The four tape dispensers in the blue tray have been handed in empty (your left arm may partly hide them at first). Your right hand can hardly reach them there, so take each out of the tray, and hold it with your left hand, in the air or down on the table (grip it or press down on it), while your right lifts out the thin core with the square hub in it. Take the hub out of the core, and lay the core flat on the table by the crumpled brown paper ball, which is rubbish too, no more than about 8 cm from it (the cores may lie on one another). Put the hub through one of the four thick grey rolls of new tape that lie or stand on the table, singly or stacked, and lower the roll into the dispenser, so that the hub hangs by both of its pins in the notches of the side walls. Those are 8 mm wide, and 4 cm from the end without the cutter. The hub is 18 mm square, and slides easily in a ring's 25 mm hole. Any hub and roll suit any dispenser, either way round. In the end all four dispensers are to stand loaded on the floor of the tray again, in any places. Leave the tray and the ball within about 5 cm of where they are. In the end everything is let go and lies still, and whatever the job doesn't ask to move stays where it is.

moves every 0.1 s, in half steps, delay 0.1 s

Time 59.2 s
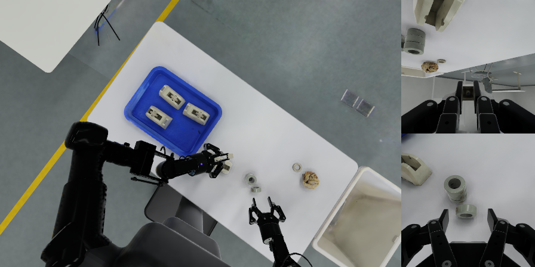C588 R565730191495572569400499493062e593632127 L529713233581557517520500402017e429645244

R507504500497504498500e501500503
R515510498494506499500e500500507
R525514496491512499500e501498510
R537520496488516497500e502498515
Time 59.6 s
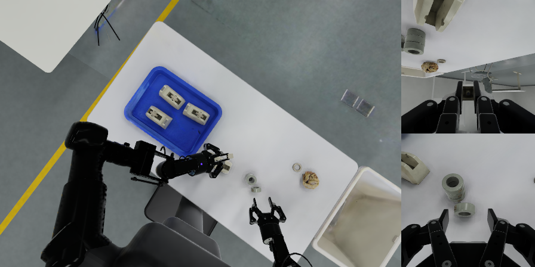C588 R566731190497574568400500495062e593632127 L529713233581557517520500402017e429645244

R551526493483522497500e502498520
R562532490479526497500e503496523
R570536484474530496500e504494528
R578538479472536497500e505494531
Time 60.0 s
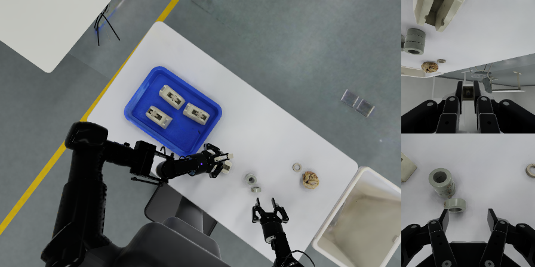C588 R572734189503578562400501504062e594632129 L529713233581557517520500402017e429645244

R583538475469540498500e505492535
R587538468466544498500e505490538
R587536463463548499500e504488540
R586534458461552500500e505486543
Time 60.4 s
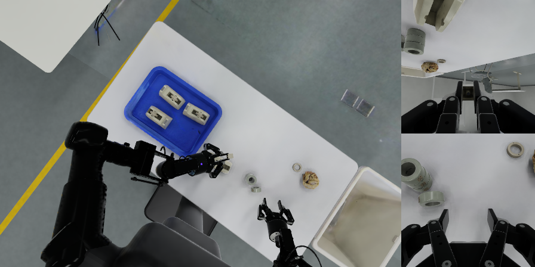C588 R581738186512585552402503518062e594631132 L529713233581557517520500402017e429645244

R583530454460554502500e506484545
R576524450459558503500e504482549
R567518449459560506500e504480549
R556512449460562509500e503478550
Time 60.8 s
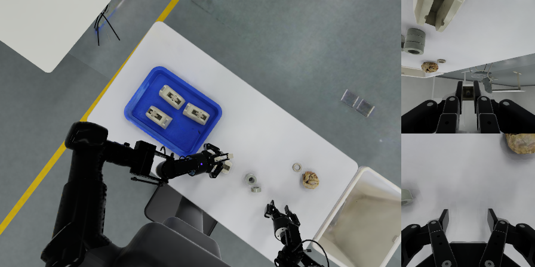C588 R591743181521592534407507537062e595629137 L529713233581557517520500402017e429645244

R545504452461564511500e502476552
R531498456461564514500e502472552
R518490462464566518500e501470554
R504484470466566522500e501468554
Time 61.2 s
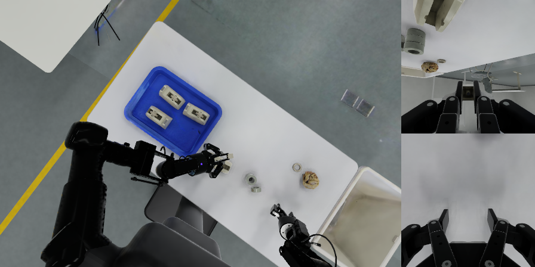C588 R597744174523596513419511557062e595627142 L529713233581557517520500402017e429645244

R492476479470566524500e499466553
R477470491473566526500e497466552
R467464504476564528500e497464552
R458460517480564530500e496464549
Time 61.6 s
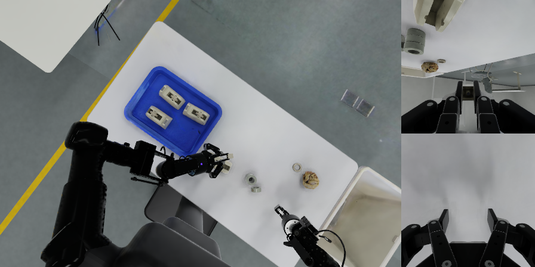C588 R597743170516599495435514575062e595624148 L529713233581557517520500402017e429645244

R449456530483562532500e495464548
R444452543487560534500e493462547
R439448557491556534500e492462544
R437444567496554535500e493462543
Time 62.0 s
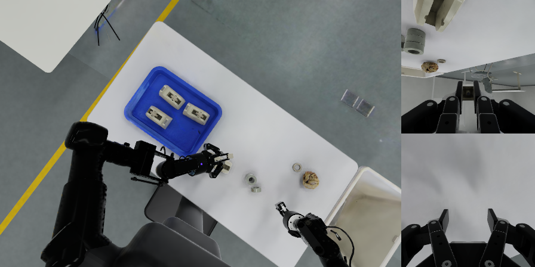C588 R592739170501599485453514587062e595620153 L529713233581557517520500402017e429645244

R436442576498550534500e493462540
R437440583503548534500e492464537
R441440588504544533500e491464534
R444440590508540530500e492466530
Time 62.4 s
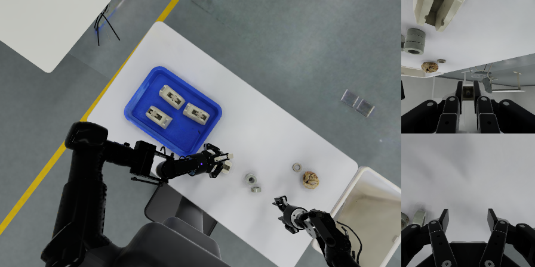C588 R584733177483597485472510595062e594616157 L529713233581557517520500402017e429645244

R450442589509536528500e493468528
R454444585509532524500e492470525
R462448580508528521500e492474521
R470454570508524518500e493476519
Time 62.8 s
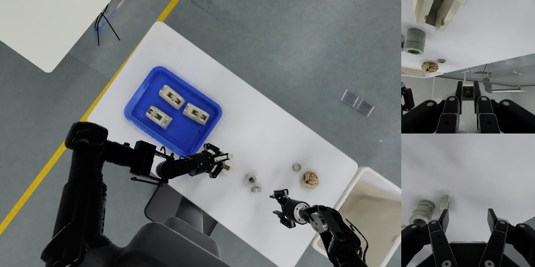C588 R579728184472595489483506598062e593613160 L529713233581557517520500402017e429645244

R476462560508518514500e495480516
R483470548507514511500e496484511
R490478536505508508500e498488508
R496484526504506505500
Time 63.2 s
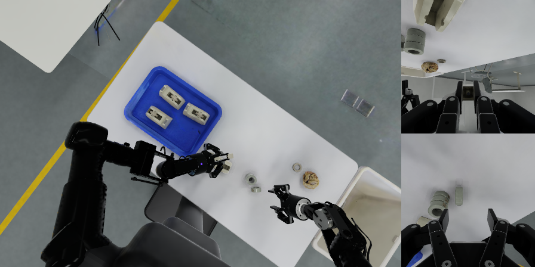C588 R575724191465593494491503600062e592611162 L529713233581557517520500402017e429645244

R500488519
R502492515
R503494514
R503496511
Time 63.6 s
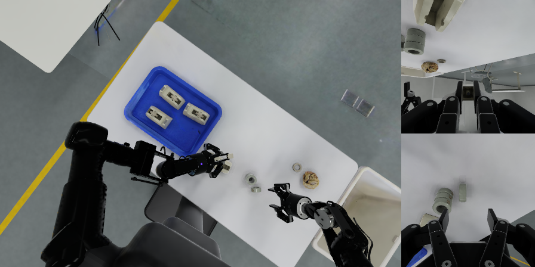C588 R575723192463593495493503600062e592611162 L529713233581557517520500402017e429645244

R502496508
R501498505
hold
hold
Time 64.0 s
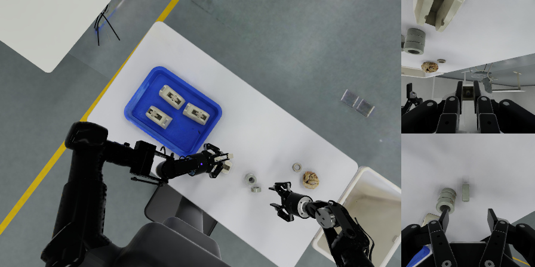C588 R575723193463593496493502600062e592610162 L529713233581557517520500402017e429645244

hold
hold
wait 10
R494510499500500500478
R491520499500500500478
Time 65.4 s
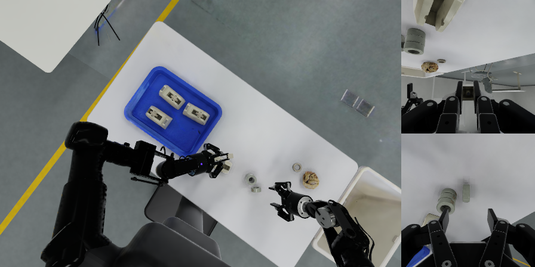C588 R575723193464593496493502600058e592610162 L529713233581557517520500402017e429645244

R487530499500500500486
R486536503e482520526
R486540503e478522529
R485542502
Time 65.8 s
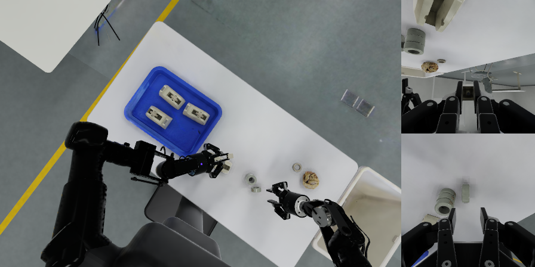C588 R574725193463593496493502600041e591612163 L529713233581557517520500402017e429645244

R485544502500502500500
R485544502
R482544503
R482544503e475532522
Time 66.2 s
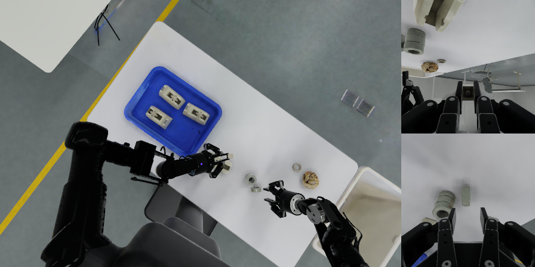C588 R572730193463593496493502600041e589615166 L529713233581557517520500402017e429645244

R482544503e475532522
R482544503
R484544504501502498500
R484544504
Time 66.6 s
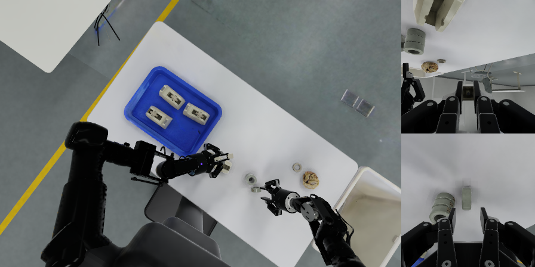C588 R569736193463593496494502600041e586620169 L529713233581557517520500402017e429645244

R484542504
R486540503
R489534503
R492530502
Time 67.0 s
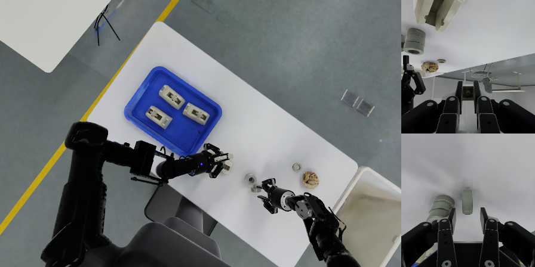C588 R567740193464593496494502600041e584624170 L529713233581557517520500402017e429645244

R495522501
R497514501
R499508502
R499506502
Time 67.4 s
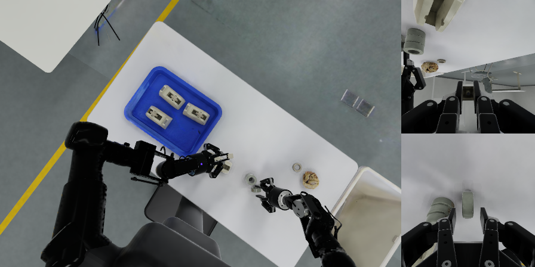C588 R567742193464593496494502600041e583626170 L529713233581557517520500402017e429645244

R501504503502500501460
R501502503502500501460
R502502501502500501475e493498508
R502500501500500500483e495498509
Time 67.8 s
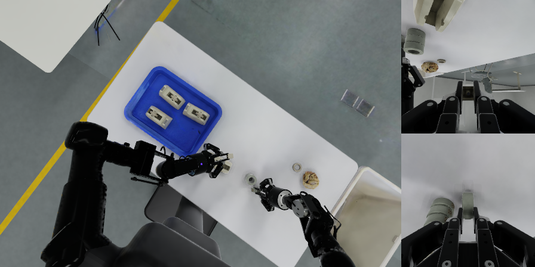C588 R567743194464593496494502600018e583626170 L529713233581557517520500402017e429645244

R500500500500500500483
R500500500500500500483
R500490500
R500480500
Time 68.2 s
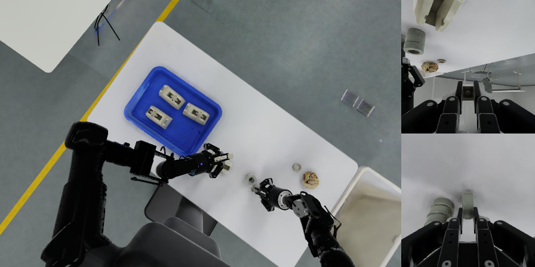C588 R567743194463593497494501600018e582626170 L529713233581557517520500402017e429645244

R500470500
R502462501
R507456504
R505454503
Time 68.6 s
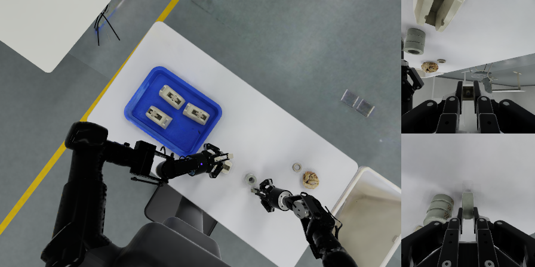C588 R566740193463593496494502600018e583623171 L529713233581557517520500402017e429645244

R505452503
R505452503
R505452503e509446508
R505452503e507446509
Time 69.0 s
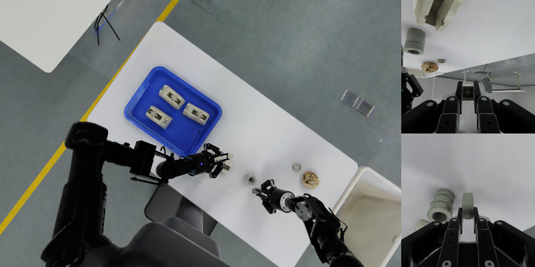C588 R566736193463593496494502600018e585619171 L529713233581557517520500402017e429645244

R505450503
R505450503
R505460503
R503470502
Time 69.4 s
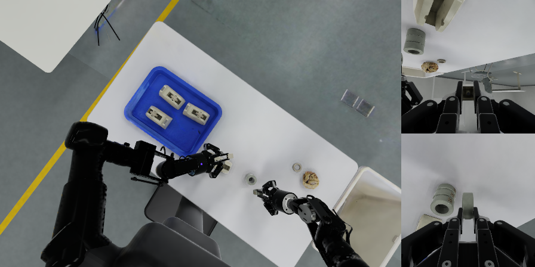C588 R566731193463593496494502600018e585614172 L529713233581557517520500402017e429645244

R503480502
R503486502
R503490502
R503492502
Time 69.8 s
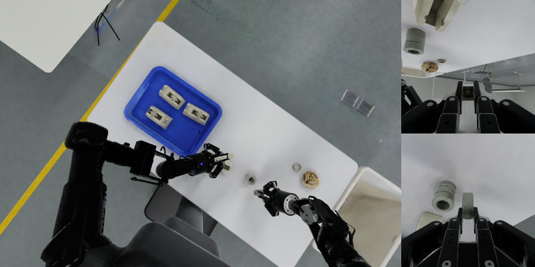C588 R566729193463593496494502600018e586611172 L529713233581557517520500402017e429645244

R503494502
R503496502
hold
hold
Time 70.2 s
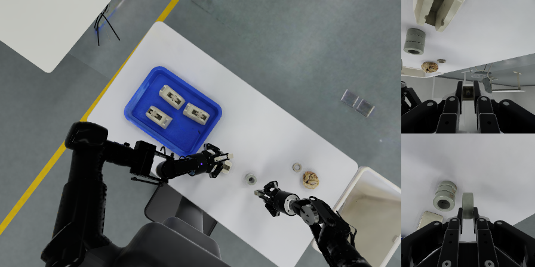C588 R567728194463593497494501600018e586610172 L529713233581557517520500402017e429645244

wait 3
R495502504502502501490e499502502
R482498522505510503490e499502502
R462492547511520509490e498502503
R439484580519532516490e494500506
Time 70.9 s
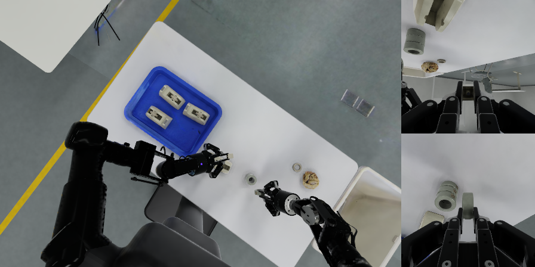C588 R566728195463593499497500600018e586610172 L529713233581557517520500402017e429645244

R417472611526546523490e493500508
R406460639531558526490e491500511
R402446661534572529490e490500513
R406436674533582531490e487498513
